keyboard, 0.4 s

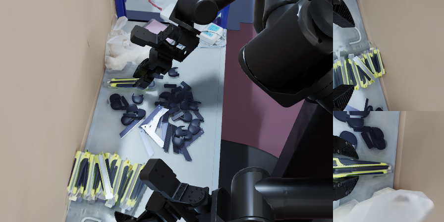R -94 1082 872, -57 82 1, 0 -1 100, 34. L -89 918 408, -70 59 40, 47 -4 88, 105. Camera 1107, 0 82 57, 100 0 0

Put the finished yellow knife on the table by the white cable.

R> d21 r27 x16
